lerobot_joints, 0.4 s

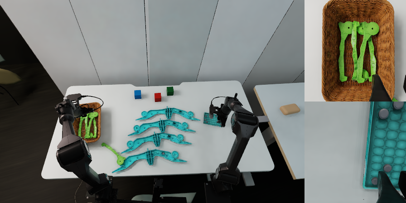R joints -20 122 -79 -1 49 -92, 379 -422 38, 0 0 -100, 97 -25 0, 20. L joints 24 94 -75 -10 54 21, 371 437 233, 35 4 -93, 10 -99 0, 31. Camera -147 49 1095, 56 -2 -83, -6 -100 -2
{"right_j1.pos": -19.8, "right_j2.pos": 121.7, "right_j3.pos": -78.8, "right_j4.pos": -0.7, "right_j5.pos": 49.1, "right_j6.pos": -92.1, "right_grip.pos": 20, "left_j1.pos": 24.1, "left_j2.pos": 94.1, "left_j3.pos": -74.7, "left_j4.pos": -10.0, "left_j5.pos": 54.0, "left_j6.pos": 21.1, "left_grip.pos": 31}

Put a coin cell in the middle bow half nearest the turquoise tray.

{"right_j1.pos": -19.3, "right_j2.pos": 123.6, "right_j3.pos": -77.3, "right_j4.pos": -1.5, "right_j5.pos": 45.5, "right_j6.pos": -91.0, "right_grip.pos": 20, "left_j1.pos": 24.1, "left_j2.pos": 94.1, "left_j3.pos": -74.7, "left_j4.pos": -10.0, "left_j5.pos": 54.0, "left_j6.pos": 21.1, "left_grip.pos": 32}
